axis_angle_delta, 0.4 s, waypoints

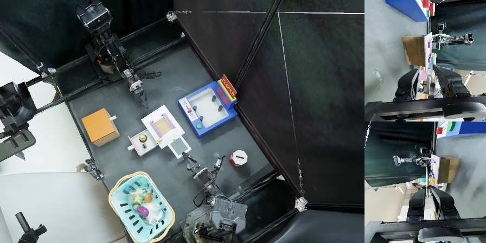R 69 -150 146, -9 100 -3, -1 -4 -100, 5. L 34 139 105, 8 -97 -25, 4 -24 97, 33. Camera -33 -301 1193, 15 26 -95, 86 -50 0

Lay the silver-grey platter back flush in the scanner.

right position: 0.0 0.0 0.0; rotation: 0.08 0.82 0.56 0.1; gripper: 0.0
left position: 0.8 -0.7 -0.3; rotation: -0.84 -0.52 0.19 2.5; gripper: 3.4
